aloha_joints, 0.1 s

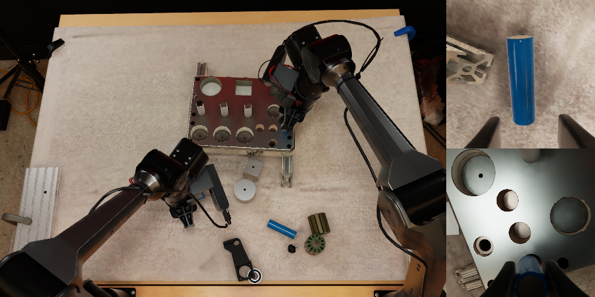R joints 23 114 -100 76 -16 -50, 392 -77 119, -3 28 -96, 91 -39 -14, 18. L joints -33 86 -46 54 -4 30, 225 155 50, 7 5 -100, -93 -36 -8, 35. Camera -22 7 992, 36 6 -93, 1 -100 -6
[-0.580, 1.510, -0.802, 0.941, -0.075, 0.525, 0.35, 0.408, 1.986, -1.753, 1.327, -0.271, -0.869, 0.18]

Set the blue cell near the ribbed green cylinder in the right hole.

[-0.572, 1.525, -0.790, 0.898, -0.066, 0.525, 0.36, 0.402, 2.004, -1.753, 1.312, -0.280, -0.875, 0.00]
